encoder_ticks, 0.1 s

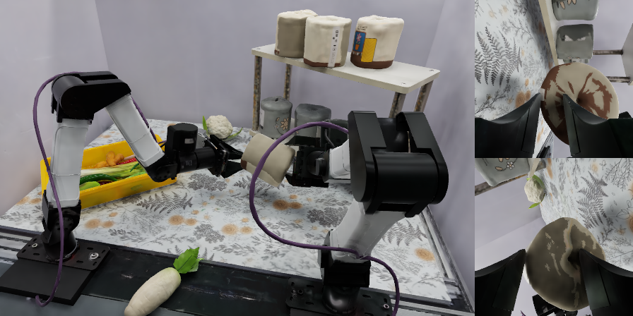R joints 9 67 23 16 -15 95, 325 -178 137, 80 38 -46, -49 0 -87, 74. L joints -43 110 39 59 0 -82, 335 -48 112, 73 -66 -19, 4 -24 97, 31. Camera -446 -198 597, 84 18 -52, 21 -98 0
2150,2816,2311,2234,1878,3124,74,1559,3297,2491,2725,2043,1112,31

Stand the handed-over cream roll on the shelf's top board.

2156,2816,2340,2239,1873,3137,32,1559,3296,2492,2725,2043,1110,0
